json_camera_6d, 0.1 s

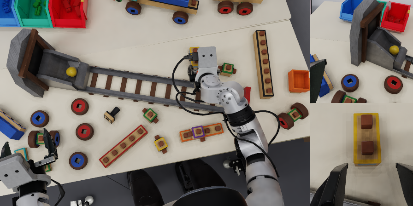R 136 -111 818, -5 -50 87, 100 -8 1, 48. L -281 81 588, -34 -81 48, 94 -34 7, 82. Camera 822, 0 -23 -97
{"right": {"position": [0.136, -0.111, 0.818], "rotation": [-0.059, -0.865, -0.498, 0.997, -0.076, 0.013], "gripper": 0.048}, "left": {"position": [-0.281, 0.081, 0.588], "rotation": [-0.105, -0.473, -0.875, 0.936, -0.344, 0.073], "gripper": 0.082}}

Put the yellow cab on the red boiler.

{"right": {"position": [0.134, -0.112, 0.816], "rotation": [-0.063, -0.859, -0.508, 0.997, -0.081, 0.014], "gripper": 0.048}, "left": {"position": [-0.281, 0.081, 0.588], "rotation": [-0.105, -0.472, -0.875, 0.936, -0.344, 0.073], "gripper": 0.082}}
